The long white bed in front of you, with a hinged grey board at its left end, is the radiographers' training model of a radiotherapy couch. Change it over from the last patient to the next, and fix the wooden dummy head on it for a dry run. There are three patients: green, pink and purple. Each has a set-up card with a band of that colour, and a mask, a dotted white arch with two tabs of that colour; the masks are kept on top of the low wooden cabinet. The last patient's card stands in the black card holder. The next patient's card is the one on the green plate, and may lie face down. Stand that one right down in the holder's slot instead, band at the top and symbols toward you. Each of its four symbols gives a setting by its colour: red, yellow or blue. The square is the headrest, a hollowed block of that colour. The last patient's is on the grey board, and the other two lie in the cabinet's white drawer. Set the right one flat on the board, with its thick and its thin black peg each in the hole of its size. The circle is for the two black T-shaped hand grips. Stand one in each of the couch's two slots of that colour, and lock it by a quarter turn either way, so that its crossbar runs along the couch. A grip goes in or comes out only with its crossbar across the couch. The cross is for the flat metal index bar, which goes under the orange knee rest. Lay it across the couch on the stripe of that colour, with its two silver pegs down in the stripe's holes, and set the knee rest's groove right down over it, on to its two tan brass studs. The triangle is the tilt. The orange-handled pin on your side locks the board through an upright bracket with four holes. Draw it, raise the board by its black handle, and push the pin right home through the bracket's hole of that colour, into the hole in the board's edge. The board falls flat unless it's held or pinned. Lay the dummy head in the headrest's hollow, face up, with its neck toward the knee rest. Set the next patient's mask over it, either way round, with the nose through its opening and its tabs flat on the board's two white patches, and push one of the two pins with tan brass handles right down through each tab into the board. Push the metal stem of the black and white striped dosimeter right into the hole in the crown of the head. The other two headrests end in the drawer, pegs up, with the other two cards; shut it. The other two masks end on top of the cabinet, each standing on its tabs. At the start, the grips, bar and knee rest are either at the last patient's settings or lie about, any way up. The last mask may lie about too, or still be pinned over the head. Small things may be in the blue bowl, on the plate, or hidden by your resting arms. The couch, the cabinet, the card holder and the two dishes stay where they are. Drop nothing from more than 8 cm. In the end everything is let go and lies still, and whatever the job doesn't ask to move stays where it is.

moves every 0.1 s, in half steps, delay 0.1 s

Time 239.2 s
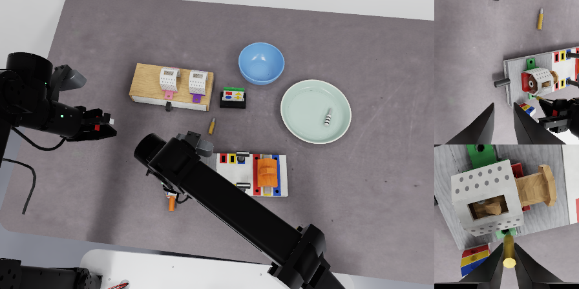C571 R482676282502600500596498470010 L444647305549587509587453488017

R496492502
hold
hold
hold
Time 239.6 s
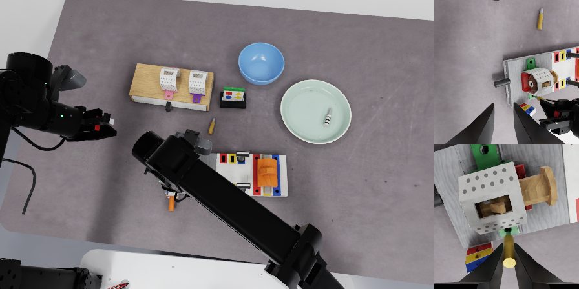C571 R481675282502600500596498470010 L444647305549587509587453488017

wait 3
R500500498
R500502500
R500504500
R500506500
R498508500
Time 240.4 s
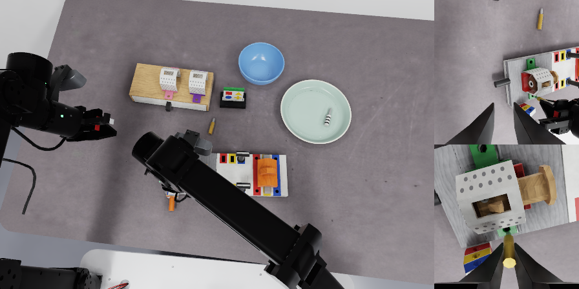C571 R482676282503600499596497471010 L444647305549587509587453488017

R498508502
R498510502
R498512502
R498510502
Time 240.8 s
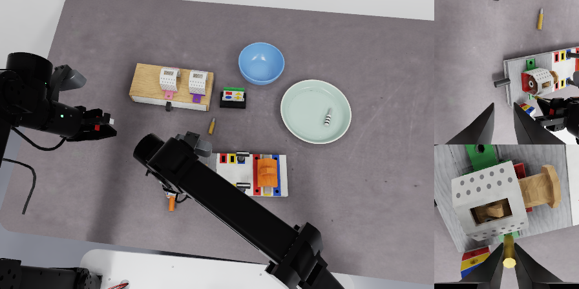C571 R482678282503600499596497471010 L444647305549587509587453488017

R498510502
R500512500
R500510500
R500506500
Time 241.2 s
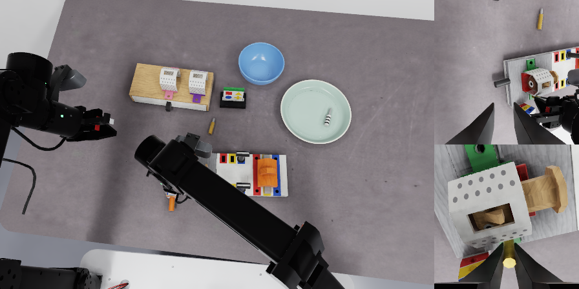C571 R482680282502600500596498471010 L444647305549587509587453488017

R500506500
R500506500
R500506500
R500506500
R500506500
R500506500
R500504500
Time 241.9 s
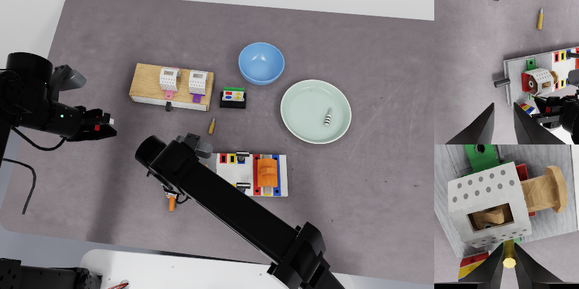C571 R482680282502600500596498470010 L444647305549587509587453488017

R500504500500500500514
R500504500498500500513
R500502500498500500509
R500496500
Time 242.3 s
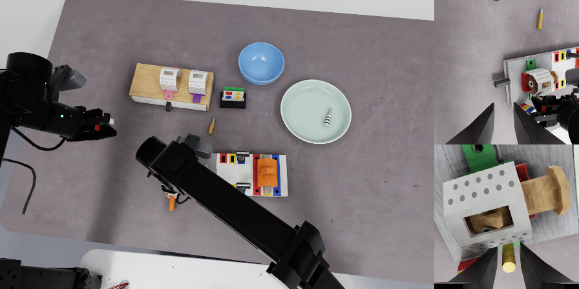C571 R482682282502600499595497470021 L444647305549587509587453488017

R498494500
R498494500
R498464500
R502438498
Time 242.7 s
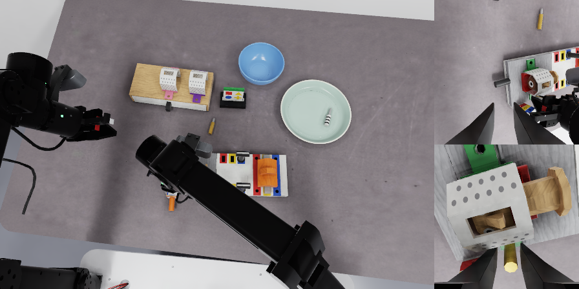C571 R481679282501600500595499470022 L444647305549587509587453488017

R504450496
R530470481
R552478469
R544472476
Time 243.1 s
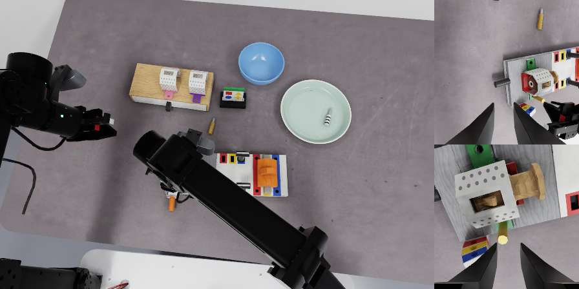C571 R485672280503600498596497471022 L444647305549587509587453488017

R542480478 L525514508507500507500
R554500473 L552526516515500515500
R552502473 L558528519517500515500
R550502476 L554528523517496513511
